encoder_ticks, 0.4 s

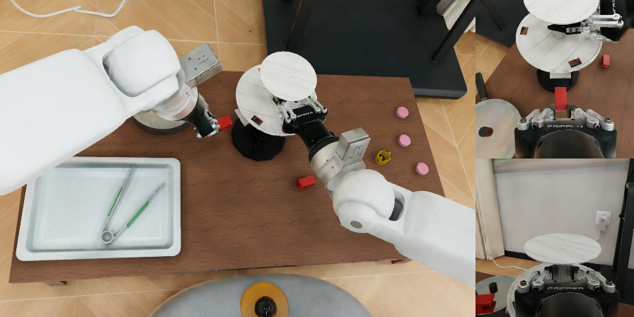R joints -34 53 -39 100 51 -1 40, 600 -47 428, 93 27 -23, 28 -96 1, 26. L joints -11 -44 67 -89 -56 40 26, 532 82 379, 20 -46 -87, -92 -40 0, 20. Camera 158 198 1068, 39 -20 -90, -10 -98 18
1658,2650,1608,3186,2631,2039,2508,26,1920,1551,2808,1036,1413,2499,2347,20

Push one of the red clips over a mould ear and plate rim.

1651,2658,1602,3164,2625,2052,2500,12,1920,1551,2808,1036,1413,2499,2347,7
